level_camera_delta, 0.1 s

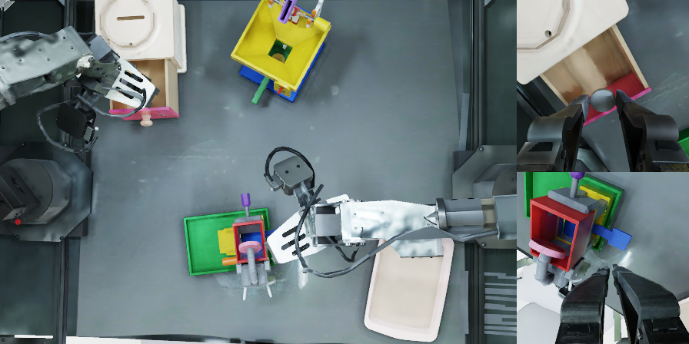R 37 724 -79, -31 94 -15, 84 35 42, 0. L -251 743 188, 0 100 -1, 87 0 -49, 28. Camera 876, -3 100 5, 100 3 0

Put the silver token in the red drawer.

R500500500500500500500 L499495513501497499472
